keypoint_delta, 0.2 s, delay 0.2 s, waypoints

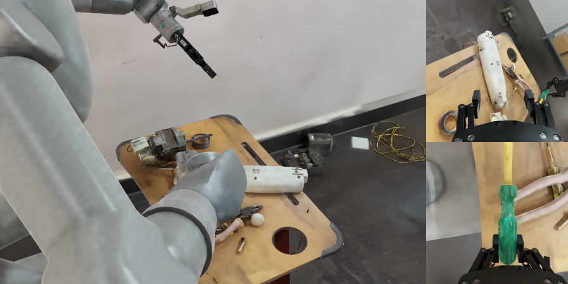R -36 712 583, -11 94 33, 96 2 27, 22. L -15 564 1038, 64 45 -63, -22 -67 -71, 59. Camera 795, 0 62 79, 100 0 0

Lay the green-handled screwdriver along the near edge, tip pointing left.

R497501491524504496481503486 L501499500499498497500503504
